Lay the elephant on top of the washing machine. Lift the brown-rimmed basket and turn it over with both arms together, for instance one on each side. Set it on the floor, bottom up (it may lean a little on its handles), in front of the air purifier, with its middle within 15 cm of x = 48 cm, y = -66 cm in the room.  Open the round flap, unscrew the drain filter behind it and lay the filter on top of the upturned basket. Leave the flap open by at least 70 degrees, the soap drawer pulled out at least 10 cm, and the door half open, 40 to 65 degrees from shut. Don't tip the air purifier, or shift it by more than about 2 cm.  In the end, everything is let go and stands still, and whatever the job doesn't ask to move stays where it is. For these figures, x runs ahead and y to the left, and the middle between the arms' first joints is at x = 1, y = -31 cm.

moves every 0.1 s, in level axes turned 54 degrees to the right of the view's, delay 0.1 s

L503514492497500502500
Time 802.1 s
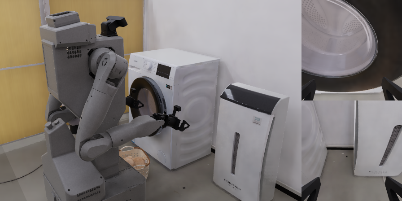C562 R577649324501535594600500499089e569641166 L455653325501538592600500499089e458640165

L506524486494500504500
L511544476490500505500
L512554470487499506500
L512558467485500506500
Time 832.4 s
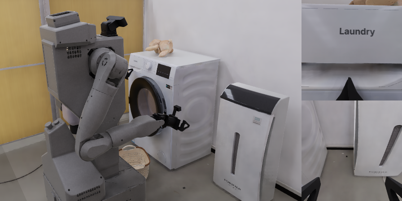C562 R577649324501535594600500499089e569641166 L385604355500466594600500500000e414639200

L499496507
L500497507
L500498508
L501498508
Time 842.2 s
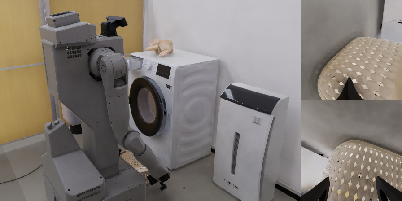C562 R523768301421559515499524403064e564649228 L448770293553556563525418552000e437647205

R490500499 L516498502
R490500499e501500498 L514499501
R487500499e500500498 L517499502
R488499498 L522498503
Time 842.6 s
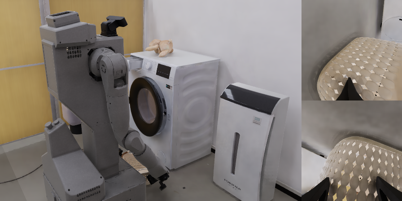C562 R522768302421559517498525403064e564649228 L451770294552557564525418552000e439648203

R486499497 L526498502
R484499496 L530499501
R482498497 L533499499499502497500
R481498498 L533499499499503497500
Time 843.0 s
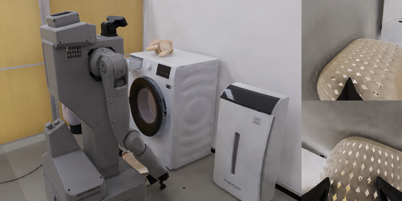C562 R522768302422560517498525403064e565649228 L451771294549557565525419552000e440648202

R480498497 L533499499500503496500
R480498497 L532498499500504496500
R480498497 L532499498499504496500
R480498497 L533499499499504496500
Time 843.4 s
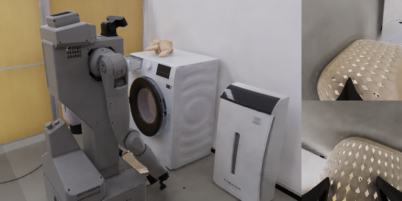C562 R522769302422560517498525403064e565649228 L451771294548558566526419552000e440648201

R479497496 L533498499499504496500
R479497496 L532498499500504495500
R479497497 L533498499500504495500
R479497496 L532499498499504496500
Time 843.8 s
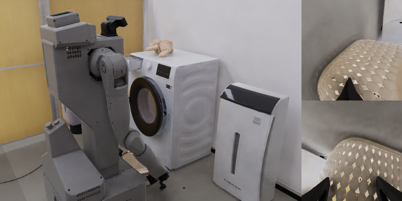C562 R522769302422560517498525403064e565649228 L451771294548558566526419552000e440648201

R479497497 L532499498499504496500
R479497497 L533498499499504496500
R479497497 L533498499499504496500
R479497497 L532498499500504495500
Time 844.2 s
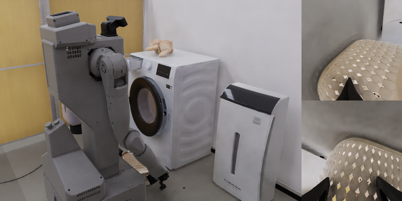C562 R522769302422560517498524403064e565649228 L451771294548558566526419553000e440648201

R479497497 L532498498500504495500
R479497497 L532498498499504496500
R479497497 L532498498499504496500
R479497497 L533498499500504495500
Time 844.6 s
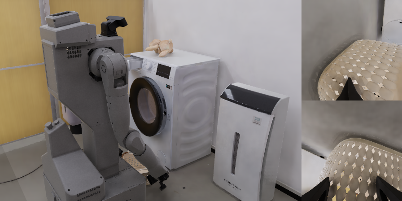C562 R522769302422560517498524403064e565649228 L451771294548558566526419553000e440648201

R479497496 L532498499500504495500
R479497497 L532499498499504495500
R479497497 L532498498499504496500
R479497497 L532498498499504496500
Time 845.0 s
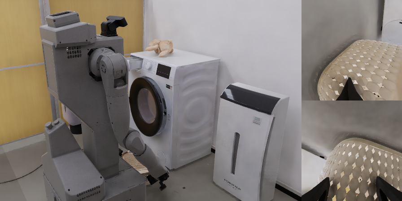C562 R522769302422560517498524403064e565649227 L451771294548558566526419553000e440648201

R479483497 L533484499500504495500
R479469497 L533470498500505495500
R477458494509499505500 L532456502509504494500
R473457490517499507500 L529454498517504495500
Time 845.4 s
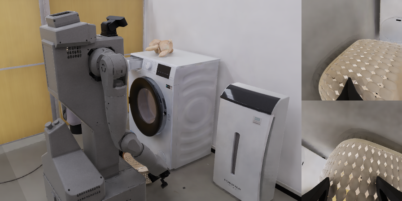C562 R524763304424563518498526403064e565649219 L453765296548558566528419551000e440647195

R476454488519499508500 L532453499519507495500
R481450490518499508500 L537450502518509495500
R486443496519500508500 L543446507518512495500
R489439500519500508500e516495460 L545440515519513495500
